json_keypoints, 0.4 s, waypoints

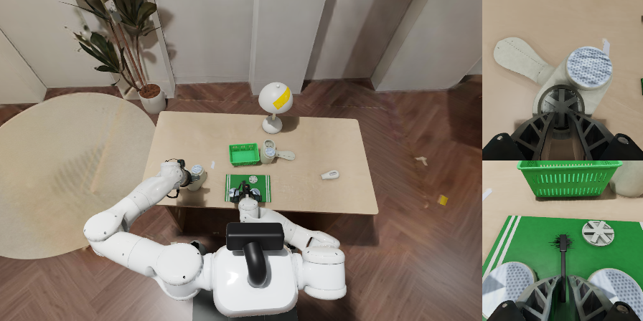R 441 7 15, 71 4 -70, 6 -100 0, 14. L 471 277 76, 38 -13 -91, 0 -99 14, 13. Camera -121 46 1245, 52 -2 -86, 0 -100 1
{"right": {"points": [355.9, 1.8, 99.5, 439.9, 23.8, 15.0, 441.9, -9.7, 15.0]}, "left": {"points": [424.9, 293.1, 185.6, 471.0, 260.9, 78.3, 471.0, 293.4, 73.6]}}

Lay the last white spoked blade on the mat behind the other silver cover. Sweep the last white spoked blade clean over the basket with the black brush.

{"right": {"points": [355.0, 1.7, 97.9, 439.3, 16.7, 13.2, 440.5, -3.2, 13.2]}, "left": {"points": [424.2, 293.4, 184.0, 469.6, 267.5, 75.6, 469.7, 287.3, 72.7]}}
